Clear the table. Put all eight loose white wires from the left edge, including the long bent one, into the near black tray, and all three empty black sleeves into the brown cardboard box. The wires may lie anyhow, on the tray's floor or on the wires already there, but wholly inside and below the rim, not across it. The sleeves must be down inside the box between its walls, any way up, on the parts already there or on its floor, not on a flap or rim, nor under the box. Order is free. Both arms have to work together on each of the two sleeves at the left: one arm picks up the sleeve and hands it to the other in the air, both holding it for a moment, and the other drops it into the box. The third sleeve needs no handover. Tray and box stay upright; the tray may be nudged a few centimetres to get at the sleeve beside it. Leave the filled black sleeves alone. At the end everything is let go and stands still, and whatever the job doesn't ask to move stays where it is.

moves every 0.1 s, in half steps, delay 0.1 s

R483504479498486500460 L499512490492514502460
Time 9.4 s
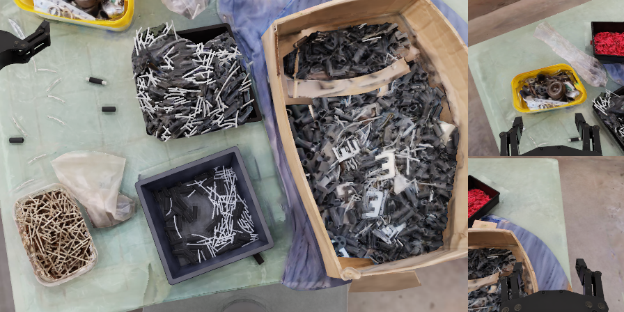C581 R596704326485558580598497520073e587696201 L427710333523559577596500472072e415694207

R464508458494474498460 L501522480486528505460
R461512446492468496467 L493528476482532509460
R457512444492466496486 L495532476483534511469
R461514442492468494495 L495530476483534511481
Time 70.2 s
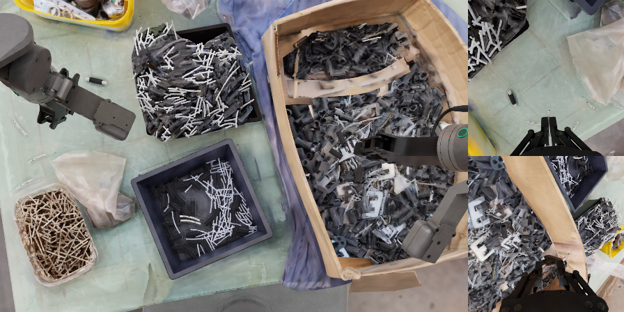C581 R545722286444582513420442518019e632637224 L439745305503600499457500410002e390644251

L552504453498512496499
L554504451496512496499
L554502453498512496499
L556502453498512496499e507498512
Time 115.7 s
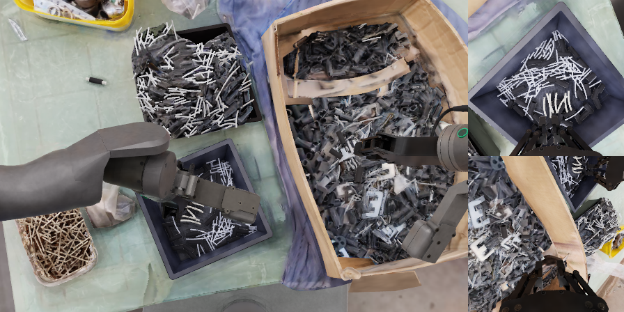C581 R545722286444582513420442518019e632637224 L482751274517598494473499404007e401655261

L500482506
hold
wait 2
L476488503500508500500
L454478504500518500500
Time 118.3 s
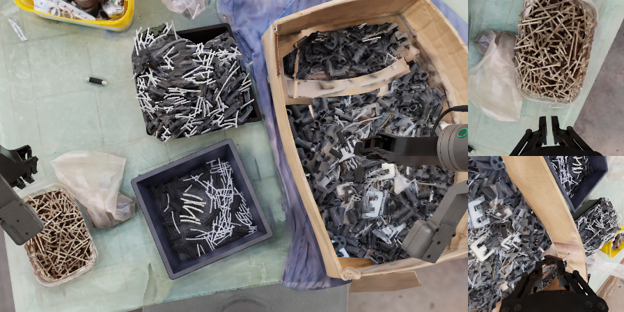C581 R545722286444582513420442518019e632637224 L419746279510598485418500443007e379635230

L482514501502508500500
L484516499500506500500
L488514497498504500500
L488512499500504500500
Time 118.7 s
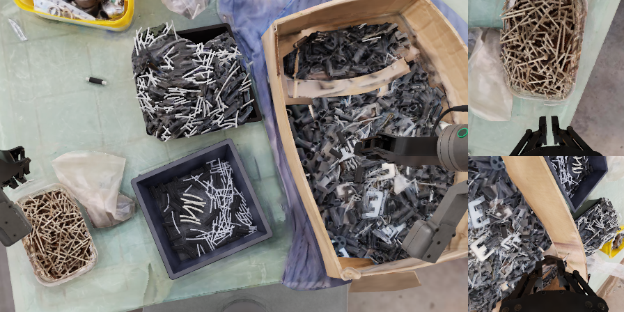C581 R545722286444582513420442518019e632637224 L416749279509598485416500446007e380635231

L488512499500506500500
L488512497
L492510498500504502500
L496506498
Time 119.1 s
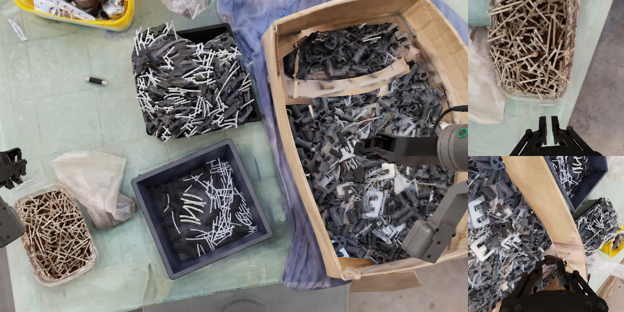C581 R545722286444582513420442518019e632637224 L414750279508599485414500449007e380635231

hold
hold
hold
L502522496
L504544494
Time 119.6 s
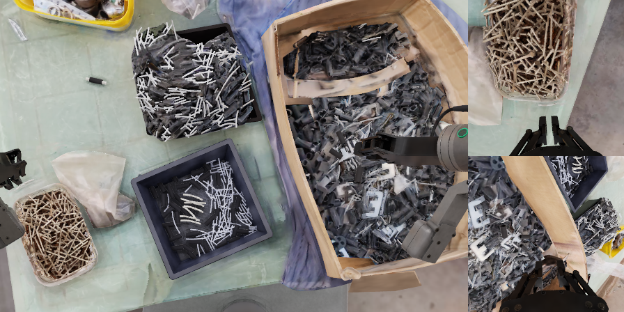C581 R545722286444582513420442518019e632637224 L414752279508599486414500450007e380636232

L503556488
L501556488
L501542490
L500528492
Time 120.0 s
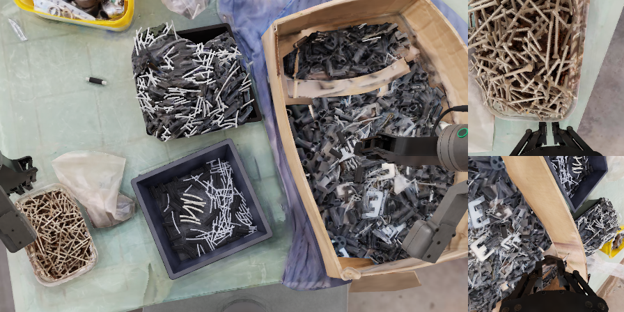C581 R545722286444582513420442518019e632637224 L415762277508599485414500450007e382638236

L500516498
L498512498
L494506506
L491502512
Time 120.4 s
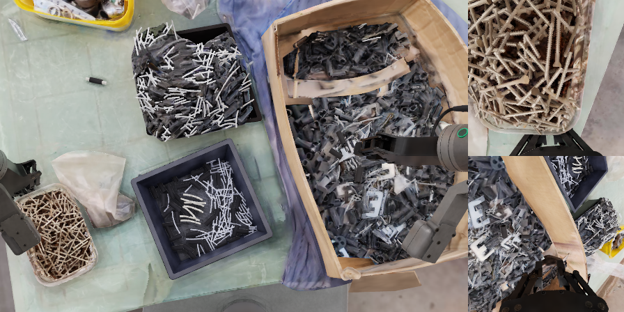C581 R545722286444582513420442518019e632637224 L415765277508599485414500450007e382640238

L489500521
L485500523
L485500523
L487500521
